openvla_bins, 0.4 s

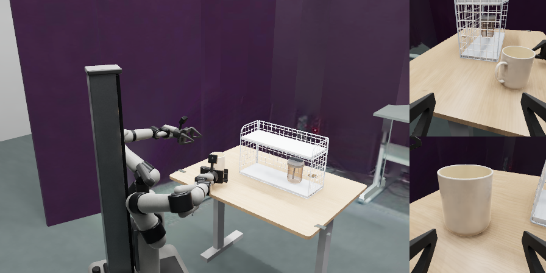R 63 168 1901, 28 -25 93, 96 9 -27, 90. L -48 11 2124, 88 24 -41, -47 30 -83, 89. Base. Camera 857, 0 -94 -34

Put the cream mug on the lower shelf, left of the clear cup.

121 127 134 128 125 130 255 128 128 128 128 128 128 255 128 128 128
